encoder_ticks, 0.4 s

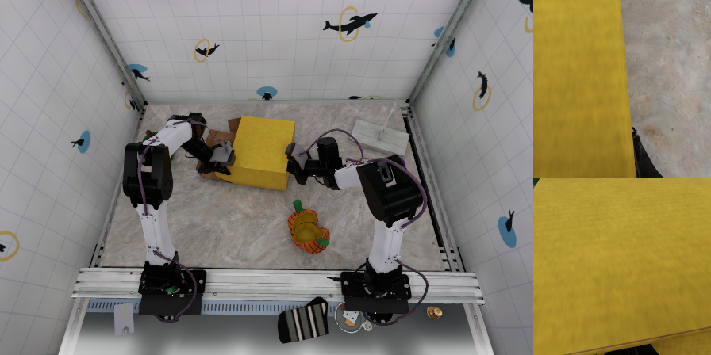R joints 23 112 51 26 -44 -25, 381 -34 76, 31 86 -41, 94 -34 0, 0. L joints -7 122 91 -67 38 99, 359 161 77, -17 -60 -79, -97 24 3, 3. Camera -165 -14 946, 50 4 -87, 2 -100 -3
2306,3323,2631,2346,1550,1761,0,1965,3433,3083,1285,2481,3179,3

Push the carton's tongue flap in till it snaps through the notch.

2304,3321,2629,2329,1549,1755,0,1965,3436,3088,1279,2497,3187,0
